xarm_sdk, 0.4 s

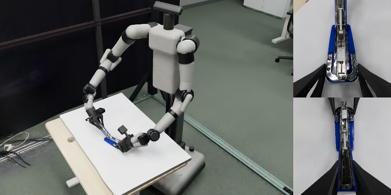R 464 -172 73, -1 64 -77, 100 1 -1, 23. L 461 -20 18, 0 -82 -57, -100 0 -1, 56. Base. Camera 1397 920 1255, -65 -51 -56, -62 78 0
right.set_servo_cartesian([463.7, -172.4, 73.2, -179.6, -39.7, 90.5])
right.set_gripper_position(218)
left.set_servo_cartesian([461.1, -19.9, 17.5, -179.1, -55.5, -91.0])
left.set_gripper_position(525)
base.move(0.0, 0.0, 0.0)

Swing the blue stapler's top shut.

right.set_servo_cartesian([462.5, -128.4, 103.0, -179.6, -39.7, 90.6])
right.set_gripper_position(206)
left.set_servo_cartesian([461.1, -19.8, 17.5, -179.1, -55.5, -91.0])
left.set_gripper_position(148)
base.move(-0.1, -0.1, 0.0)
